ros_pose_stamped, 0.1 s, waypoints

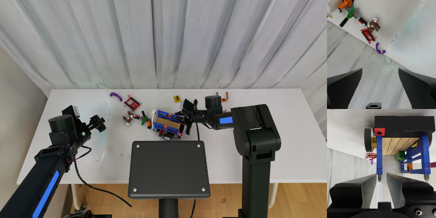R 446 -41 97, 26 86 -44, -96 29 0, 19. L 338 280 204, 72 -8 -69, -32 85 -43, 63. Camera 21 13 852, 52 1 -85, 2 -100 0
right_pose: {position: {x: 0.4463, y: -0.0409, z: 0.0967}, orientation: {x: -0.506, y: 0.680, z: 0.315, w: 0.426}}
right_gripper: {position: 0.0190}
left_pose: {position: {x: 0.3382, y: 0.2804, z: 0.2043}, orientation: {x: -0.238, y: 0.889, z: -0.144, w: 0.364}}
left_gripper: {position: 0.0628}

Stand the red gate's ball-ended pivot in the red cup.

right_pose: {position: {x: 0.4469, y: -0.0471, z: 0.0969}, orientation: {x: -0.505, y: 0.689, z: 0.306, w: 0.420}}
right_gripper: {position: 0.0198}
left_pose: {position: {x: 0.3617, y: 0.2644, z: 0.1791}, orientation: {x: -0.285, y: 0.897, z: -0.134, w: 0.311}}
left_gripper: {position: 0.0679}
